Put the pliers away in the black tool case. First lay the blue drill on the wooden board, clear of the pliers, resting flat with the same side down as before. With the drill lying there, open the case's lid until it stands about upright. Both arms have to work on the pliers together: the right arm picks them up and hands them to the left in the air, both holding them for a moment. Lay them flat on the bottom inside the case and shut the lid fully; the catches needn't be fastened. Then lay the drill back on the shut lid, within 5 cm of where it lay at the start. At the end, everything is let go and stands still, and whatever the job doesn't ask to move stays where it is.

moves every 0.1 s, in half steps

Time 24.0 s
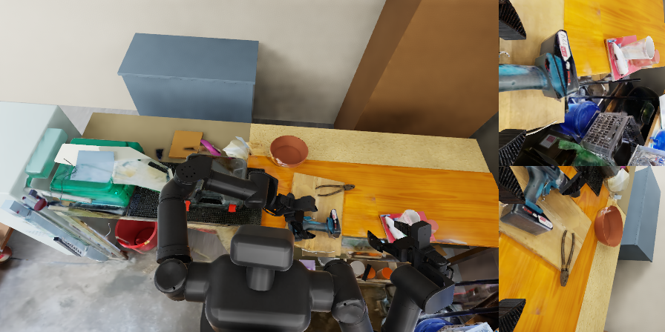C559 R625757346473559576594500533106e607764247 L579788358576564487481503402094e453714365

L506476497500500498460
L504490497500500498460
L502496498500500500463
L502496498500500500473
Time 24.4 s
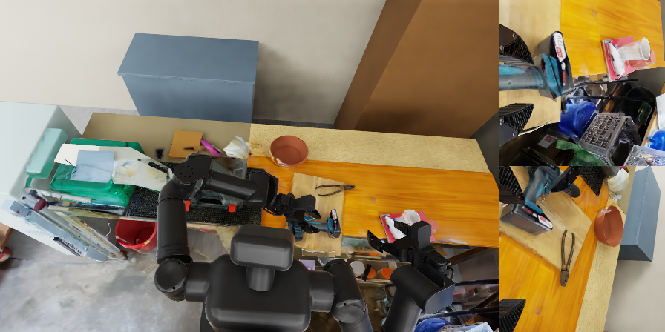C559 R625757346473559576594500533106e607764247 L579787358576563488482503402042e452714365

L502496498500502500485
L502494498500502498495
L502496500
hold
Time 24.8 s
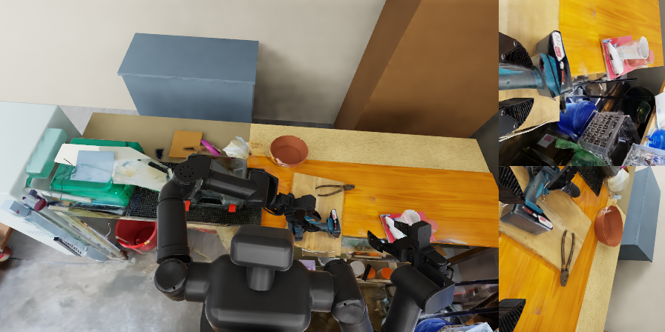C559 R625757346473559576594500533106e607764247 L579786357577563487481503402033e452714365

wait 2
L497498505e496500501
L491494520504498497500e486500498
L484486541509496492500e469502497
L473478559511494490500e453502495
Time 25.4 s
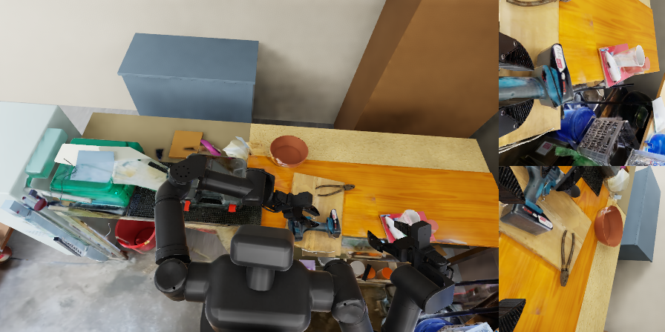C559 R625757346473559576594500533106e607764247 L577784363579561491483508402033e447714364

L459474571514492488500e440504491
L447468584518492485500e425504486
L431464590520492485500e416504479
L416460595524490484500e406504471
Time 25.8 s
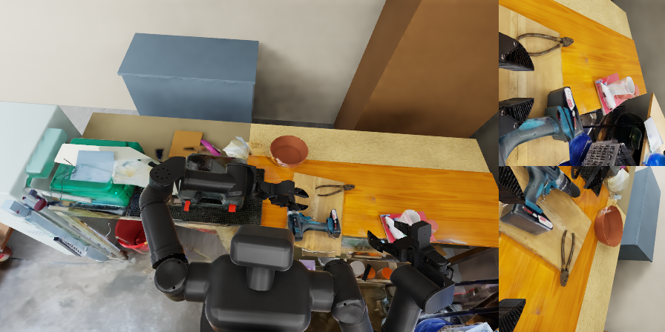C559 R625757346473559576594500533106e607764247 L565777381585552504490524403033e432715360

L401456591528490485500e400504459
L386456583531490489500e396504448
L374456575533492491500e394504436
L366458560536494494500e397502426
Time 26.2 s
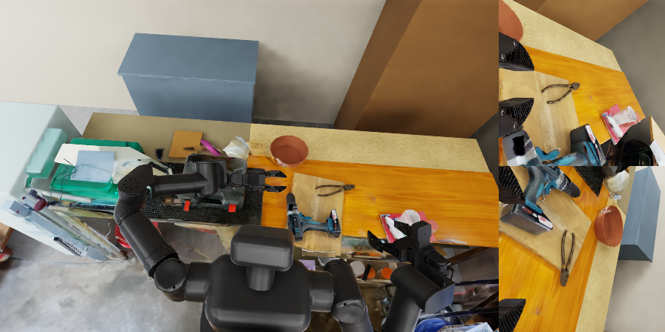C559 R625757346473559576594500533106e607764247 L541767398589542521498548412033e411715349

L355464546536494498500e401500413
L351468528537494502500e405498400
L348478510538496508500e413498390
L349488492536498512500e424496383
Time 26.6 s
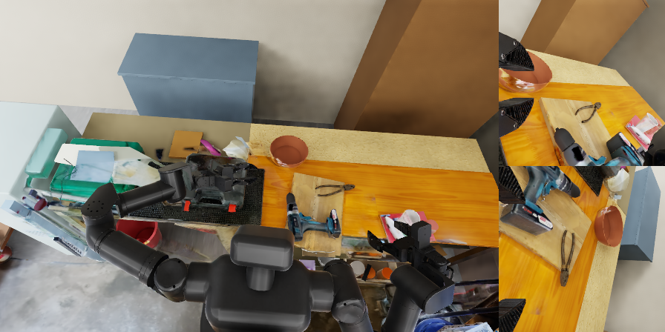C559 R625757346473559576594500533106e607764247 L510761403587537534497571430033e392715328

L352498477533498517500e436494377
L356508464530498523500e449492373
L365514453529498528500e461490371
L371522444525498528500e475488372
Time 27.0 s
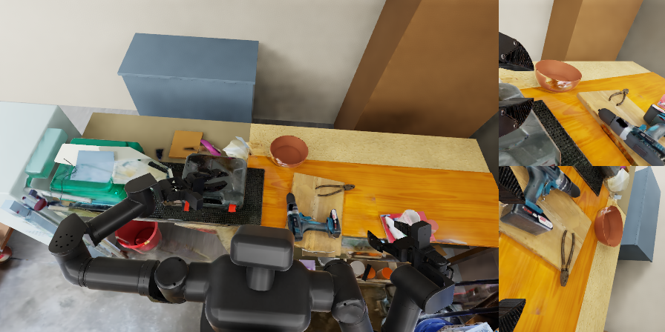C559 R625757346473559576594500533106e607764247 L480762395579543544483584448033e382713302

L380532436519500531500e486488375
L388536433515498532500e497490381
L398536433511498533500e506488390
L408540432507500533500e512486401
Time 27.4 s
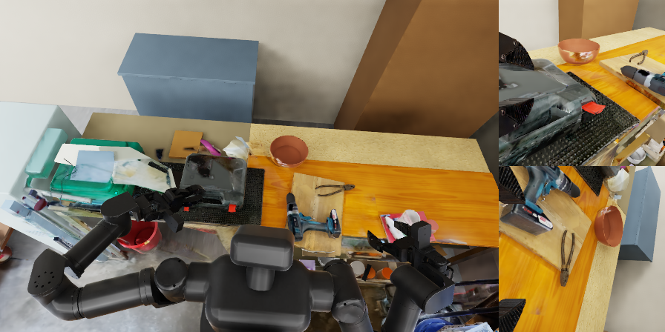C559 R625757346473559576594500533106e607764247 L458770381567556549463582457033e381711278

L417536436507500529500e518488412
L426534441502498526500e520488422
L439530447500498524500e520490434
L452524455501498520500e518492448
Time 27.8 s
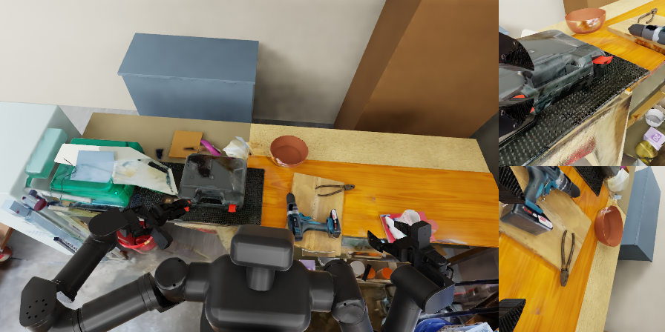C559 R625757346473559576594500533106e607764247 L443777370554567551448575459033e385709263

L466516467500500512500e514494463
L481510481499500506500e509498480
L489504494e503498493
L496502499
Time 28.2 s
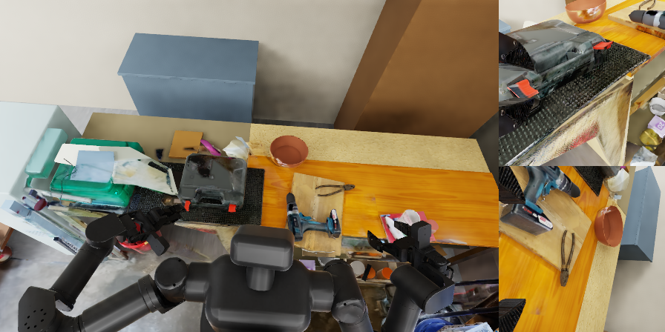C559 R625757346473559576594500533106e607764247 L440779366551569551445572458033e387708258

hold
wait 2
L498508500511494492500
L494516503523488482500
L493524497524486476500
